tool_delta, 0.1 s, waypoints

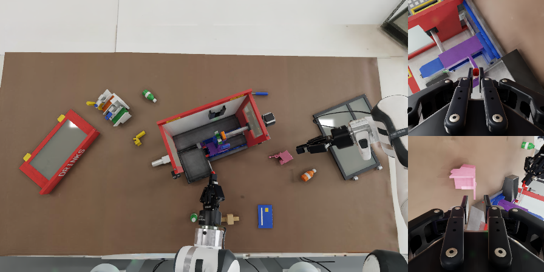R 372 821 71, -81 53 -25, -43 -83 -36, 23. L 48 813 -32, 10 26 96, -46 87 -19, 12. Camera 890, 2 99 14, 100 -2 0

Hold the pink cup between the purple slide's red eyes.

R499499513499500501499 L499500500500501499489
